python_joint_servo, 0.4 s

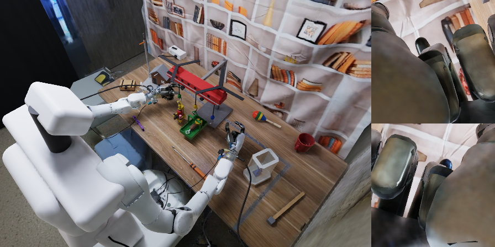R joints -50 -32 -20 -76 36 19 5, 653 -184 169, 41 91 5, -88 38 28, 41, tips -45 -137 243, -44 -189 244, -18 -139 143, 9 -133 147, 29 -139 138. L joints 51 36 22 -76 -37 -16 -8, 636 205 149, 38 -91 15, 89 32 -32, 42, tips -15 149 233, -16 200 233, 1 151 133, 23 148 131, 42 154 122. Camera -56 -562 1185, 42 43 -80, 72 -70 0
right.servo_j([-0.867, -0.566, -0.354, -1.321, 0.626, 0.334, 0.085])
right.gripper.move(0.041)
right.move_thumb(-0.045, -0.137, 0.243)
right.move_index(-0.044, -0.189, 0.244)
right.move_middle(-0.018, -0.139, 0.143)
right.move_ring(0.009, -0.133, 0.147)
right.move_little(0.029, -0.139, 0.138)
left.servo_j([0.884, 0.622, 0.381, -1.334, -0.649, -0.287, -0.147])
left.gripper.move(0.042)
left.move_thumb(-0.015, 0.149, 0.233)
left.move_index(-0.016, 0.200, 0.233)
left.move_middle(0.001, 0.151, 0.133)
left.move_ring(0.023, 0.148, 0.131)
left.move_little(0.042, 0.154, 0.122)

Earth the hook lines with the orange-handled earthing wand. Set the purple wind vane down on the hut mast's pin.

right.servo_j([-0.884, -0.631, -0.345, -1.275, 0.555, 0.509, 0.184])
right.gripper.move(0.032)
right.move_thumb(-0.043, -0.141, 0.242)
right.move_index(-0.042, -0.183, 0.243)
left.servo_j([0.983, 0.776, 0.341, -1.369, -0.609, -0.386, -0.252])
left.gripper.move(0.032)
left.move_thumb(-0.013, 0.154, 0.232)
left.move_index(-0.015, 0.195, 0.232)
